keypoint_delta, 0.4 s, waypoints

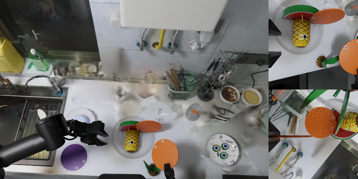R 178 1069 146, -16 -3 99, -60 -79 -12, 4. L -120 1070 272, 61 79 -6, -6 -2 -100, 31. Camera 1252, 2 89 45, 100 -2 0

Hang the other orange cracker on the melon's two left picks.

R469480548432525481432540474 L538450535472497448513495447
